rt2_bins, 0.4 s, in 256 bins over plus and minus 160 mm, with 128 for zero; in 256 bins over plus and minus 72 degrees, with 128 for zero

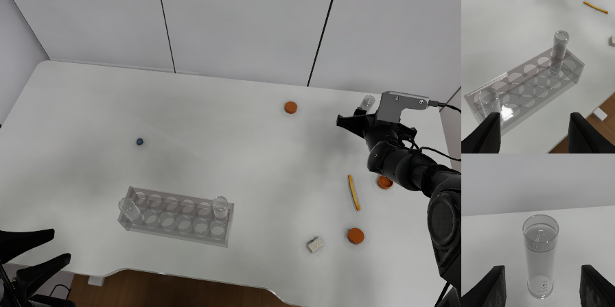R 525 -314 118, 86 -8 -51, -9 -100 0, 47. L 100 218 272, 64 -57 -51, -66 -75 2, 41. Camera 19 -49 749, 49 6 -87, 13 -99 0

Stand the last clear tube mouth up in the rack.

0 146 127 121 128 128 128 137 128 128 128 128 128 128 147
